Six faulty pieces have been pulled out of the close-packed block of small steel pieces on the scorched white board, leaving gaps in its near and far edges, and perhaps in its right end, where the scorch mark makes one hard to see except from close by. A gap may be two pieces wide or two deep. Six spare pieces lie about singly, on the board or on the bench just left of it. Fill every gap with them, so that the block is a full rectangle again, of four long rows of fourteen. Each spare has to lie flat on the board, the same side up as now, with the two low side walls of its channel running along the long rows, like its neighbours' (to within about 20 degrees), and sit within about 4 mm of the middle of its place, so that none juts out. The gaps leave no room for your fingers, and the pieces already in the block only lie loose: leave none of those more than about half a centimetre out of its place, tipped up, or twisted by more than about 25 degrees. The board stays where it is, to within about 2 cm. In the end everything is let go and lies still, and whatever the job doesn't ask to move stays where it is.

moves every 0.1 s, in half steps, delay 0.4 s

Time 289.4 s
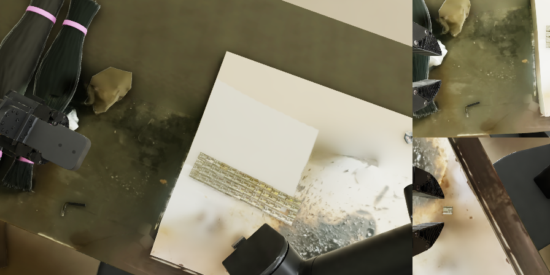C581 R522735230500600500434500575033e570603238 L437711281508600496457500410036e371623228

R494500500498502501486
R497500503
hold
hold
hold
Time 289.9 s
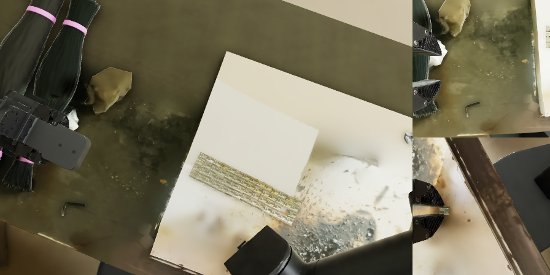C581 R523738229500600499434501575010e572608237 L437711281508600496457500410036e371623228

R503488503
R508478505
R525478514502520499490
R538484522502542499490e564512465
R557490532500568500490e587530442
R566492535499584503490
R573496545501592502490
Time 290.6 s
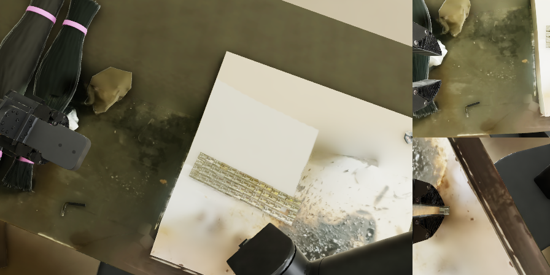C581 R524736231500600499436501577010e575607235 L437711281508600496457500410036e371623228

R573500545503592501490
R565504542502582499490
R558506536500572500490
R538508526501550502490
R528512517500532500490
